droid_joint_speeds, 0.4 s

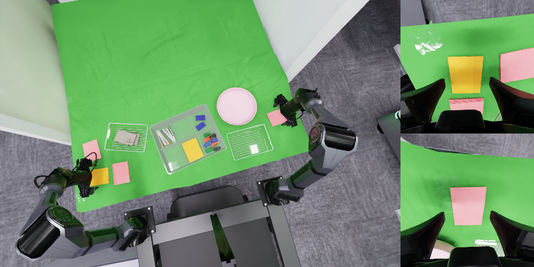R joints -26 116 -69 -1 47 58, 324 -467 32, 1 -1 -100, -99 -10 -1, 95. L joints 37 108 -53 -2 39 -50, 249 481 30, 1 1 -100, 100 -8 1, 94. Camera 142 -2 884, 22 -6 -97, -24 -97 0

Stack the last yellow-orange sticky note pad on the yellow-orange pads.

[0.00, 0.00, 0.00, 0.00, 0.00, 0.00, 0.05, -0.01, 0.06, 0.03, -0.02, -0.10, 0.00, 0.05]
